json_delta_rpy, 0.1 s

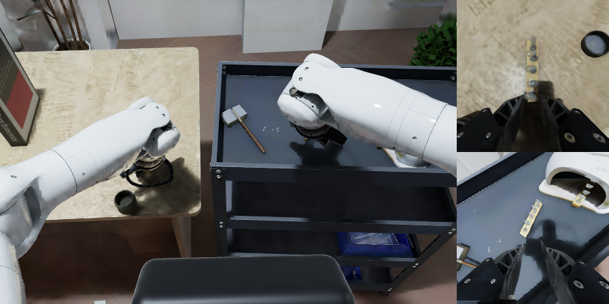R 535 -196 147, 35 -24 -91, -64 -76 -5, 28. L 531 204 16, 24 24 -94, 70 -71 0, 21. Camera 4 12 832, 58 -2 -82, -2 -100 1

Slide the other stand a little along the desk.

{"right": {"position": {"x": -0.2, "y": 19.6, "z": 5.0}, "rotation": {"roll": -0.5, "pitch": -0.7, "yaw": 6.1}, "grip": 0.42}, "left": {"grip": 0.00}}
